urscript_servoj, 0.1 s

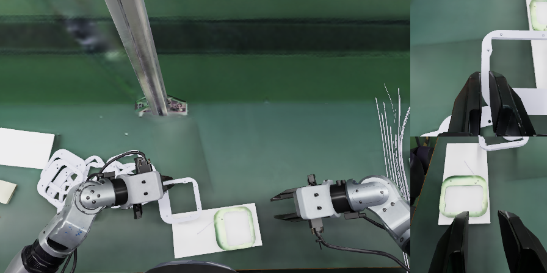R joints -92 -101 110 -12 55 -29 63, 175 -146 111, -14 77 -63, 99 15 -3, 25. L joints -17 58 -8 -40 -23 42 -51, 220 70 64, 24 -75 -62, -97 -20 -13, 7. Camera 151 13 700, 26 -3 -97, 3 -100 3
servoj([-1.6034, -1.7621, 1.9238, -0.2168, 0.9622, -0.5071, 1.0946]) # right
rq_move(177) # right
servoj([-0.2881, 1.0091, -0.1422, -0.7064, -0.4004, 0.7255, -0.8845]) # left
rq_move(233) # left

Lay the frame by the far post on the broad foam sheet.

rq_move(174) # right
servoj([-0.3279, 1.0200, -0.3584, -0.8049, -0.4290, 0.7883, -0.8322]) # left
rq_move(255) # left
